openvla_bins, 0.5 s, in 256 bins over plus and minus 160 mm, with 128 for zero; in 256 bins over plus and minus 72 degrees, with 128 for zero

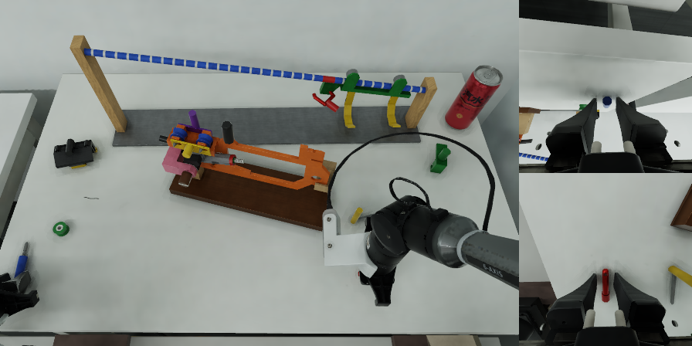R 197 178 687, 5 51 86, 4 -86 50, 26. L -439 194 690, -4 -27 96, -100 9 -2, 29. Camera 705, -1 -50 -87

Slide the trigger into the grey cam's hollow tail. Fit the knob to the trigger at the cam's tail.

127 129 128 128 128 128 75 127 128 128 128 128 128 85
